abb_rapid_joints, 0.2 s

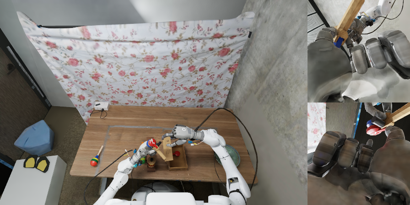R joints -35 -46 -13 -109 8 52 35, 379 -14 437, -8 76 -64, -48 -59 -64, 36, tips -60 -139 235, -57 -186 235, -29 -144 135, -8 -146 131, 11 -151 124. L joints 66 39 23 -110 -62 -22 -41, 356 46 387, -49 -70 52, 79 -60 -6, 20, tips -66 151 222, -66 180 222, -32 151 125, -12 153 123, 9 160 116. Camera -103 62 1332, 67 0 -75, 0 -100 0
T_ROB_R: MoveAbsJ [-35.2,-45.8,-12.5,-108.6,7.6,51.7,35.3], vmax, fine, tool0;
T_ROB_R: g_MoveTo 36.4;
T_ROB_R: Set_thumb [-59.8,-139.5,234.9];
T_ROB_R: Set_index [-56.7,-185.6,235.5];
T_ROB_R: Set_middle [-29.0,-143.6,134.6];
T_ROB_R: Set_ring [-7.7,-146.1,130.6];
T_ROB_R: Set_little [11.2,-151.4,124.0];
T_ROB_L: MoveAbsJ [65.6,39.0,22.8,-109.8,-62.4,-21.7,-41.1], vmax, fine, tool0;
T_ROB_L: g_MoveTo 20.0;
T_ROB_L: Set_thumb [-65.5,151.0,221.8];
T_ROB_L: Set_index [-65.8,179.8,222.3];
T_ROB_L: Set_middle [-31.8,150.9,125.5];
T_ROB_L: Set_ring [-11.9,153.3,122.9];
T_ROB_L: Set_little [8.8,160.2,115.9];

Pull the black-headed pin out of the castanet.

T_ROB_R: g_MoveTo 35.5;
T_ROB_R: Set_middle [-29.0,-143.7,134.5];
T_ROB_R: Set_ring [-7.6,-146.0,130.7];
T_ROB_L: MoveAbsJ [67.0,37.1,24.0,-110.8,-63.3,-22.1,-40.3], vmax, fine, tool0;
T_ROB_L: g_MoveTo 0.0;
